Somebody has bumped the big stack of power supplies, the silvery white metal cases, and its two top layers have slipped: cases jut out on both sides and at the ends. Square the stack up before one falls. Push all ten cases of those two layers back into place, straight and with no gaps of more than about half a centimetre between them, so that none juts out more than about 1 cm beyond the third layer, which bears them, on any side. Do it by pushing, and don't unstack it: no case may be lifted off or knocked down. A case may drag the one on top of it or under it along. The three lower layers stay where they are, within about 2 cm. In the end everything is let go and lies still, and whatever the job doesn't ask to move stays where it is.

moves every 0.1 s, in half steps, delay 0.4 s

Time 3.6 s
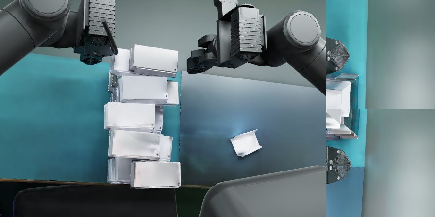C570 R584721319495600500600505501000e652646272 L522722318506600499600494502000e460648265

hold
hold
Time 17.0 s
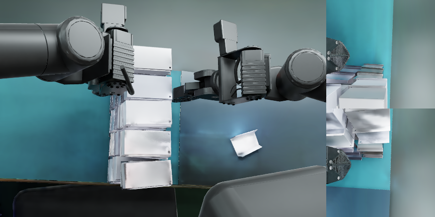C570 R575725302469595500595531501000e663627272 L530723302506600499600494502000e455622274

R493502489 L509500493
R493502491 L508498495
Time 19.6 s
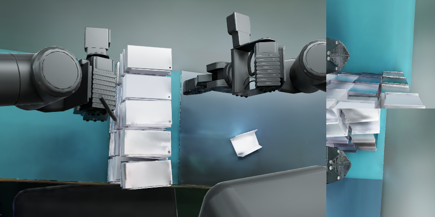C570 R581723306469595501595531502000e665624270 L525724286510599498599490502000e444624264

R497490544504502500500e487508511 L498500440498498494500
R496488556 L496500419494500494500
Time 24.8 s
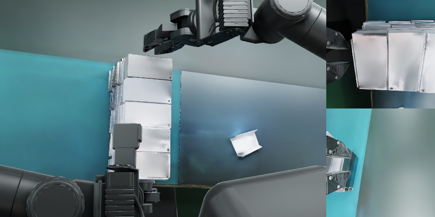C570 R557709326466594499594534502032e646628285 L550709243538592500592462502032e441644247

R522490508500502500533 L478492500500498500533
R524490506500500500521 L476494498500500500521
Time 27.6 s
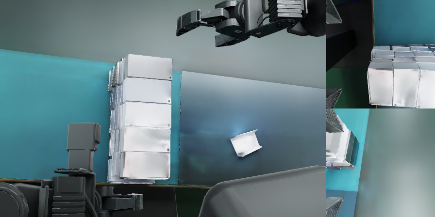C570 R575701329466594500594534501108e657623279 L532701241538593499593462502109e426626226

hold
hold
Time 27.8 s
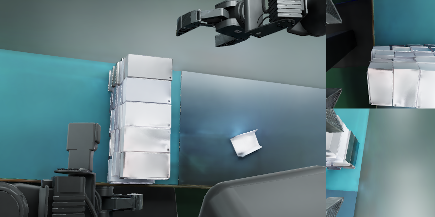C570 R575701329466594500594534501108e657623279 L532701241538593499593462502109e426626226

hold
hold
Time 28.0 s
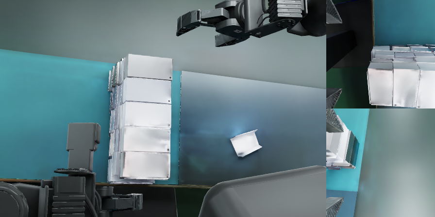C570 R575701329466594500594534501108e657623279 L532701241538593499593462502109e426626226

done
